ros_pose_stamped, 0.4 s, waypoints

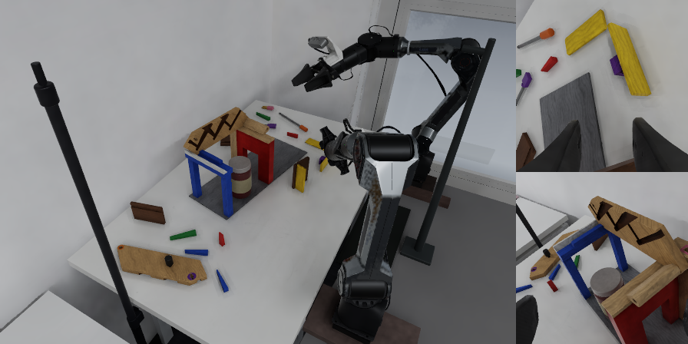R 337 -115 317, 58 74 -35, 69 -67 -28, 88. L 229 -102 126, 41 -66 -63, -66 26 -70, 30. Camera -27 787 775, 38 -68 -63, -87 -49 0
right_pose: {position: {x: 0.3366, y: -0.1153, z: 0.3166}, orientation: {x: -0.782, y: -0.247, z: -0.470, w: 0.325}}
right_gripper: {position: 0.0877}
left_pose: {position: {x: 0.2288, y: -0.1021, z: 0.1258}, orientation: {x: -0.432, y: 0.792, z: -0.431, w: 0.023}}
left_gripper: {position: 0.0296}

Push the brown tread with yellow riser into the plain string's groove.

right_pose: {position: {x: 0.3367, y: -0.1152, z: 0.3168}, orientation: {x: -0.782, y: -0.246, z: -0.470, w: 0.326}}
right_gripper: {position: 0.0878}
left_pose: {position: {x: 0.2166, y: -0.0887, z: 0.0967}, orientation: {x: -0.345, y: 0.867, z: -0.353, w: 0.073}}
left_gripper: {position: 0.0288}
